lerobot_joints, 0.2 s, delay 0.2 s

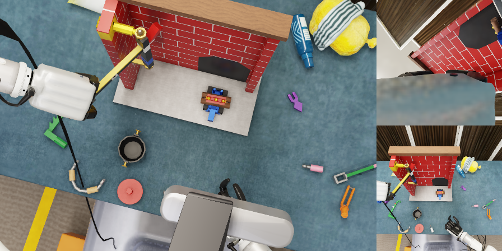R joints -12 -107 34 -86 -1 -27 43, 296 -104 114, 88 9 47, 31 64 -70, 22, tips -13 78 128, -11 123 133, -17 90 80, -35 89 75, -54 94 72. L joints -49 -56 -74 -36 -157 107 -64, 369 241 384, 2 0 -100, -18 -98 -1, 23, tips 20 72 129, 23 119 134, 24 86 78, 40 87 71, 58 93 65. Camera 195 -17 1360, 17 4 -98, 21 -98 0
{"right_j1.pos": -11.9, "right_j2.pos": -107.0, "right_j3.pos": 33.9, "right_j4.pos": -86.3, "right_j5.pos": -1.2, "right_j6.pos": -27.0, "right_j7.pos": 43.1, "right_grip.pos": 22, "right_thumb_x.pos": -12.9, "right_thumb_y.pos": 77.6, "right_thumb_z.pos": 127.8, "right_index_x.pos": -11.2, "right_index_y.pos": 123.1, "right_index_z.pos": 133.4, "right_middle_x.pos": -17.1, "right_middle_y.pos": 89.7, "right_middle_z.pos": 80.4, "right_ring_x.pos": -34.9, "right_ring_y.pos": 89.0, "right_ring_z.pos": 75.3, "right_little_x.pos": -54.0, "right_little_y.pos": 94.4, "right_little_z.pos": 72.1, "left_j1.pos": -48.6, "left_j2.pos": -55.7, "left_j3.pos": -74.1, "left_j4.pos": -35.5, "left_j5.pos": -157.3, "left_j6.pos": 107.3, "left_j7.pos": -64.2, "left_grip.pos": 23, "left_thumb_x.pos": 20.3, "left_thumb_y.pos": 72.4, "left_thumb_z.pos": 128.7, "left_index_x.pos": 23.4, "left_index_y.pos": 118.7, "left_index_z.pos": 134.4, "left_middle_x.pos": 23.7, "left_middle_y.pos": 85.7, "left_middle_z.pos": 78.4, "left_ring_x.pos": 40.5, "left_ring_y.pos": 87.0, "left_ring_z.pos": 70.8, "left_little_x.pos": 58.1, "left_little_y.pos": 93.5, "left_little_z.pos": 64.6}

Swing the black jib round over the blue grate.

{"right_j1.pos": -11.9, "right_j2.pos": -107.0, "right_j3.pos": 33.9, "right_j4.pos": -86.3, "right_j5.pos": -1.2, "right_j6.pos": -27.0, "right_j7.pos": 43.1, "right_grip.pos": 27, "right_thumb_x.pos": -13.0, "right_thumb_y.pos": 78.4, "right_thumb_z.pos": 127.5, "right_index_x.pos": -11.2, "right_index_y.pos": 122.3, "right_index_z.pos": 133.1, "right_middle_x.pos": -17.2, "right_middle_y.pos": 89.7, "right_middle_z.pos": 80.5, "right_ring_x.pos": -34.9, "right_ring_y.pos": 89.0, "right_ring_z.pos": 75.3, "right_little_x.pos": -54.0, "right_little_y.pos": 94.4, "right_little_z.pos": 72.1, "left_j1.pos": -47.5, "left_j2.pos": -56.1, "left_j3.pos": -74.1, "left_j4.pos": -37.1, "left_j5.pos": -157.0, "left_j6.pos": 106.4, "left_j7.pos": -63.3, "left_grip.pos": 29, "left_thumb_x.pos": 20.3, "left_thumb_y.pos": 72.6, "left_thumb_z.pos": 128.7, "left_index_x.pos": 23.4, "left_index_y.pos": 118.5, "left_index_z.pos": 134.3, "left_middle_x.pos": 23.7, "left_middle_y.pos": 85.7, "left_middle_z.pos": 78.4, "left_ring_x.pos": 40.4, "left_ring_y.pos": 87.0, "left_ring_z.pos": 70.8, "left_little_x.pos": 58.1, "left_little_y.pos": 93.5, "left_little_z.pos": 64.6}
